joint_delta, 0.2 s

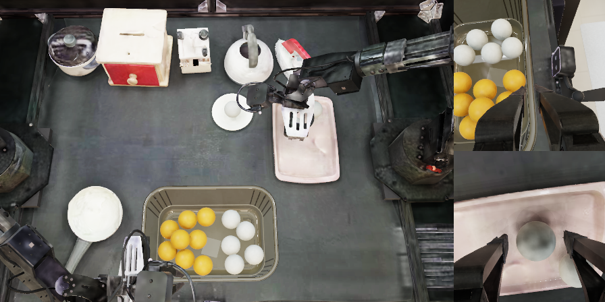R joints -17 2 39 0 49 -10, 87 -190 28, -1 -1 -100, 99 -14 -1, 56. L joints -47 11 21 56 43 -83, -258 64 127, 6 -71 -71, -100 1 -9, 7. Camera -294 -12 867, 35 -2 -93, -3 -100 1

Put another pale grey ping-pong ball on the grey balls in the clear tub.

R502502503500494507501 L500500500500500500493
